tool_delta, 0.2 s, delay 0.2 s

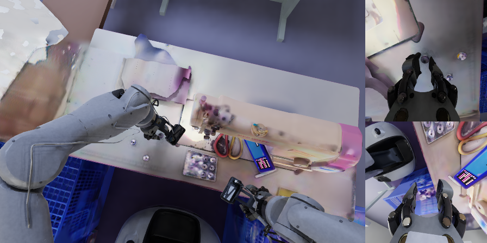R 244 784 -65, -17 98 11, 54 0 84, 49. L -46 888 163, 28 94 -19, -56 0 -83, 18. Camera 916, 5 97 24, 100 -5 0

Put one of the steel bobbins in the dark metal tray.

R447512488500500501501 L579522495506500487486
